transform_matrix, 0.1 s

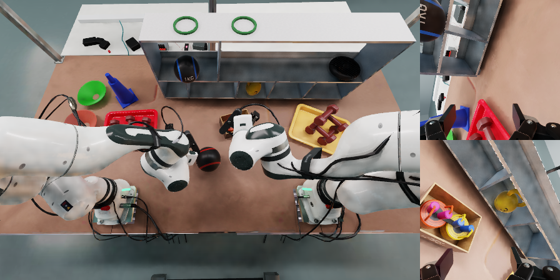R 309 -153 243, 72 -24 -65, 46 -54 71, 78. L 288 207 178, 81 19 -55, -47 -33 -82, 78. Camera -46 20 935, 35 1 -94, 0 -100 -1
right matrix: 0.521 0.456 0.721 0.309 0.808 -0.537 -0.244 -0.153 0.276 0.710 -0.648 0.243; gripper: 0.078
left matrix: 0.338 -0.473 0.813 0.288 -0.924 -0.330 0.192 0.207 0.178 -0.817 -0.549 0.178; gripper: 0.078

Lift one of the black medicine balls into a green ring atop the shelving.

right matrix: 0.266 0.557 0.787 0.241 0.916 -0.401 -0.026 -0.114 0.301 0.728 -0.616 0.200; gripper: 0.077
left matrix: 0.002 -0.527 0.850 0.210 -0.974 -0.194 -0.119 0.180 0.227 -0.827 -0.513 0.147
